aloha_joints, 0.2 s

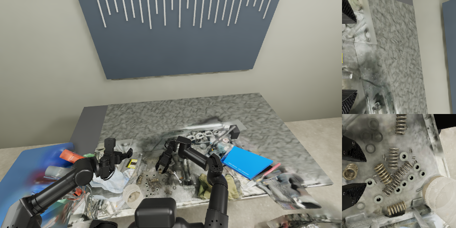R joints -80 -25 87 -68 -12 -27 78, 450 9 80, -28 39 -88, 44 87 25, 37. L joints 16 107 44 -133 143 30 53, 478 228 364, 81 -10 -58, -15 -99 -3, 105. Camera -83 -59 1214, 70 -3 -71, -6 -100 -2
[0.285, 1.874, 0.769, -2.317, 2.492, 0.518, 0.930, 1.00, -1.394, -0.428, 1.512, -1.186, -0.215, -0.467, 1.356, 0.36]

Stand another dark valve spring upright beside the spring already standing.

[0.285, 1.874, 0.769, -2.317, 2.492, 0.518, 0.930, 1.00, -1.404, -0.487, 1.523, -1.331, -0.099, -0.517, 1.283, 0.36]
